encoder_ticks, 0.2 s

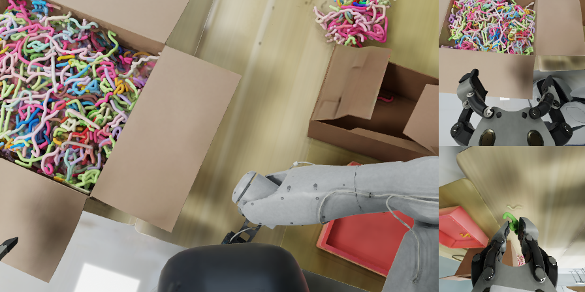R joints 22 -68 -39 -115 -41 -42 41, 287 -81 111, 0 0 -100, 57 82 0, 17. L joints 122 -65 -164 -129 -3 -40 -82, 247 455 331, 75 -29 -60, -35 -94 2, 121. Camera 186 4 1259, 22 -1 -98, -2 -100 0
2300,1271,1601,740,1580,1567,2519,17,3433,1309,178,585,2015,1598,1118,121

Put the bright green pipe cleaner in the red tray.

2304,1271,1600,738,1580,1567,2517,0,3433,1309,178,585,2015,1598,1118,121
